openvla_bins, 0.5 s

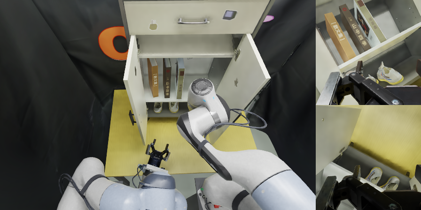R 194 57 887, 15 35 93, -87 49 -4, 88. L 24 228 1087, 33 -91 24, 88 39 26, 86. Camera 1343, -2 -53 -85

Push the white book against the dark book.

121 118 174 112 115 111 253 120 174 131 138 122 139 249
